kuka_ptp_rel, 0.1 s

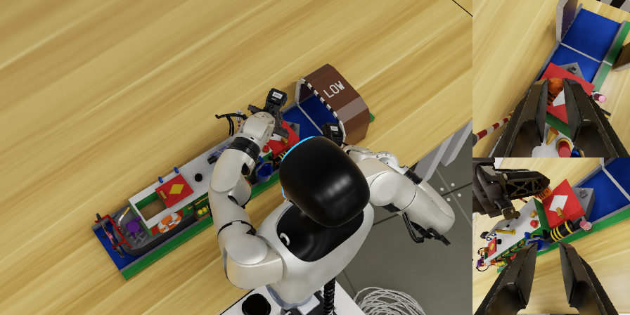R joints 38 -31 -13 -52 97 36 -40, 197 -168 147, 75 19 -63, -28 -77 -58, 24. L joints -73 -12 -65 50 -61 45 0, 314 -183 131, 32 -57 -76, -89 -46 -3, 16. Camera -308 417 1554, 37 -29 -88, -62 -79 0

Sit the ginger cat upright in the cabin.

R: PTP_REL {A1 -2.36, A2 -1.93, A3 1.11, A4 0.33, A5 0.43, A6 1.02, A7 -2.83}
R: GRIP(23.6)
L: PTP_REL {A1 -0.52, A2 2.87, A3 2.20, A4 -5.44, A5 -2.77, A6 4.44, A7 3.36}
L: GRIP(0.9)
